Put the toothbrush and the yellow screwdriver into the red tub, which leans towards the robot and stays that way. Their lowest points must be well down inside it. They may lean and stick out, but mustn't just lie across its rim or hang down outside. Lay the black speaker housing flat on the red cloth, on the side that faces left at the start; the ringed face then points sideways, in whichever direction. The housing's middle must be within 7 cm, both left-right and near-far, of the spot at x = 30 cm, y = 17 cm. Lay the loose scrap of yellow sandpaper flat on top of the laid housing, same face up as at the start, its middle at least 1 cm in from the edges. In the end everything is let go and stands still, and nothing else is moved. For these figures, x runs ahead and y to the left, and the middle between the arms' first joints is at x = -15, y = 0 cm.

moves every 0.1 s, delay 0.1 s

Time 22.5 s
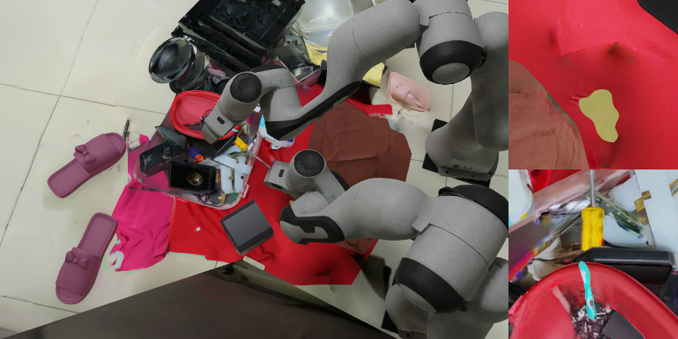C573 R480806383480596518434500425024e593703383 L529827330500600499406500535045e576688274

L494533489500499500500
L496531494
L498524499
L498519501
L498511501
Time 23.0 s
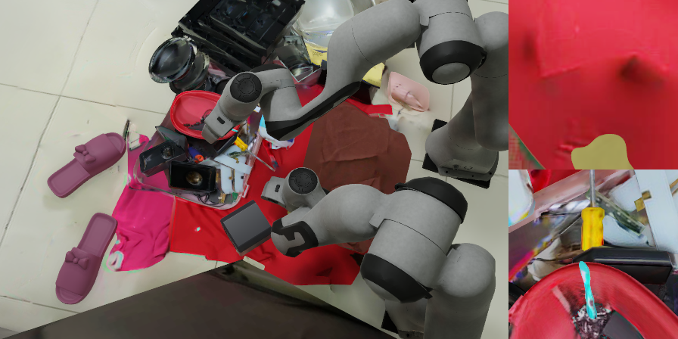C573 R480806383480596518434500425024e593703383 L527842325501600500406501534045e564696279

L498507500
L499505500
L498505500
L498505500
L499504500
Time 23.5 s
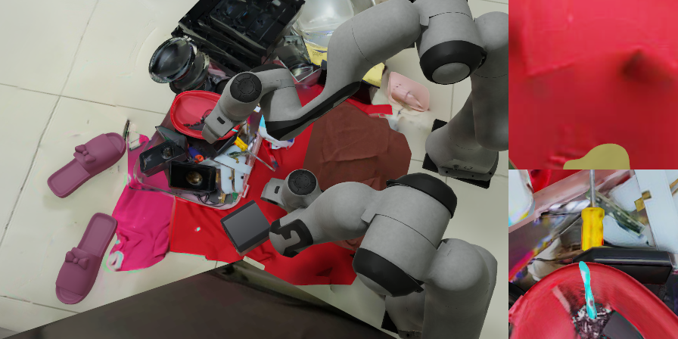C573 R480806383480596518434500425024e593703383 L527846325500600500406500534045e562699282

L499502500
hold
hold
hold
hold
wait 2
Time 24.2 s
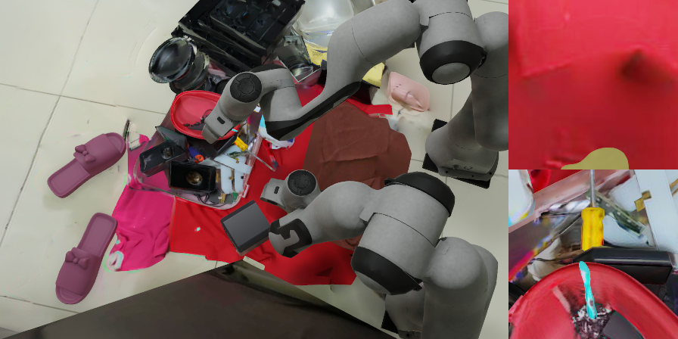C573 R480806383480596518434500425024e593703383 L527847325500600500406500534045e561699282

L500501500
L500502500
L500502500
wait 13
L500501500
L500501500500500500495
L500501500500500500495
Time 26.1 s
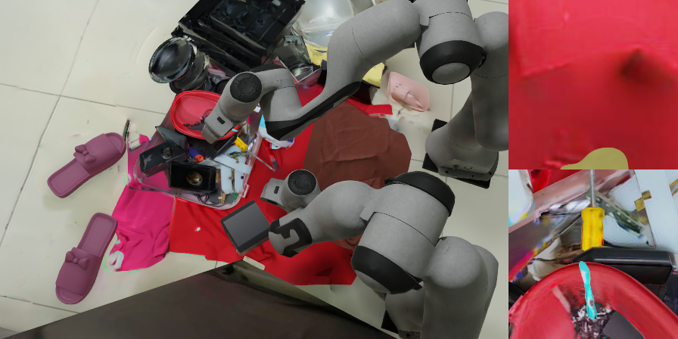C573 R480806383480596518434500425024e593703383 L527847325500600499406500534044e561699283

L501501500500500500495
L501501500500500500495
L501501500500500500495
L501500500500500500495
L500500500500500500495
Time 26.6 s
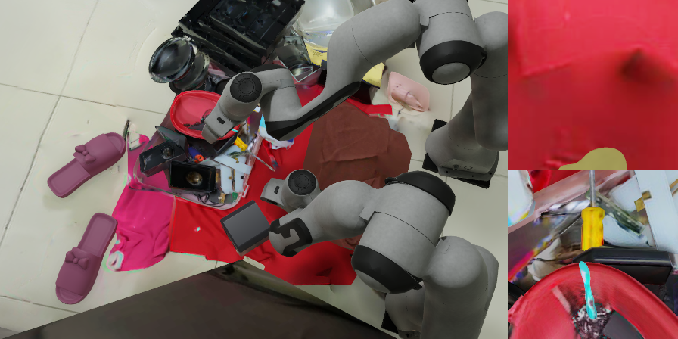C573 R480806383480596518434500425024e593703383 L527847325500600499406500534034e561699283

L500500500501500500495
L500500500501500500495
L500500500500500500509
hold
hold
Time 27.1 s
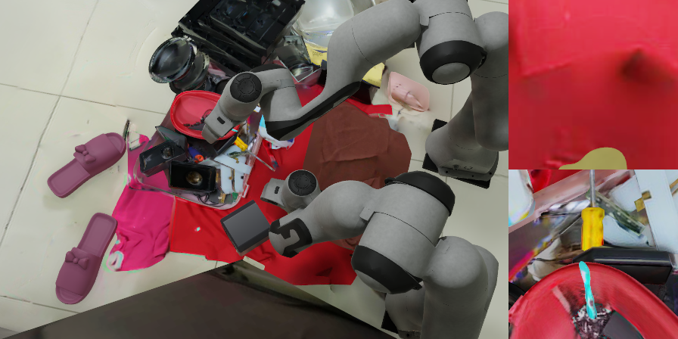C573 R480806383480596518434500425024e593703383 L527847325500600500406500534034e561699282

hold
hold
L500491500
L500481500
L499463498
L499452497
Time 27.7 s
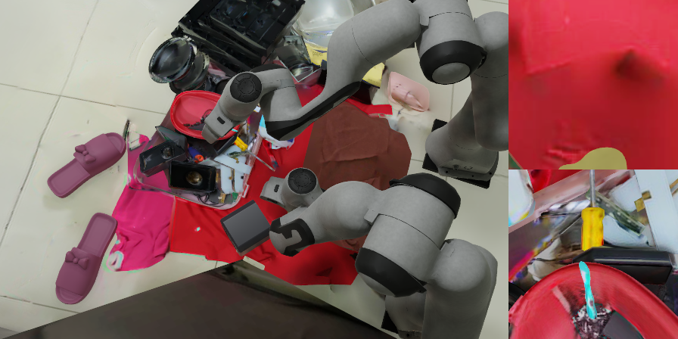C573 R480806383480596518434500425024e593703383 L526842326500600500406500534034e565697280

L494444494
L490441492
L480445486
L473451483
L460472478
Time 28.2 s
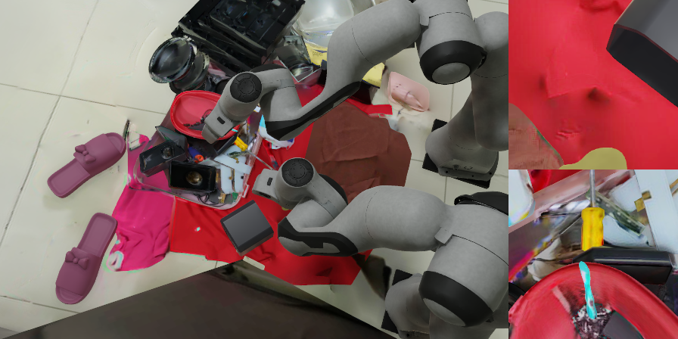C573 R480806383480596518434500425024e593703383 L519814322499600499406499534034e583684269

L452488473
L453503473
L458506478
L472509487
L480513490
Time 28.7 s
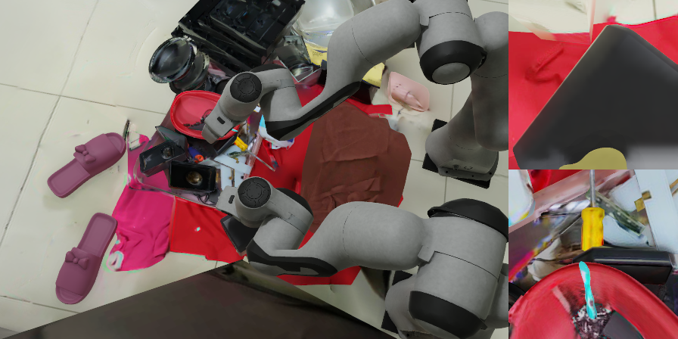C573 R480806383480596518434500425024e593703383 L496811309500600500406500534034e577686266

L492515495
L496512499
L500507500
L500505500
hold
